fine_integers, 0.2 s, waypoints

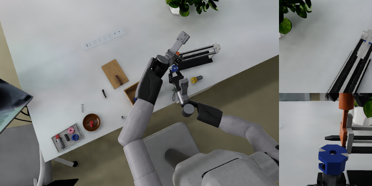R 530 -168 83, 97 -16 -17, -16 -99 0, 25. L 584 -193 200, 30 -64 -70, -90 -43 0, 47. Camera 283 172 1120, 20 -9 -98, -41 -91 0
53040,-16830,8263,23176,-1908,19483,2491,58364,-19319,20009,21729,-13732,9057,4745

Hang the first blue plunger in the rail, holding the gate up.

53039,-16830,8262,23183,-1906,19453,1162,58452,-19739,19292,21712,-13795,8984,4632
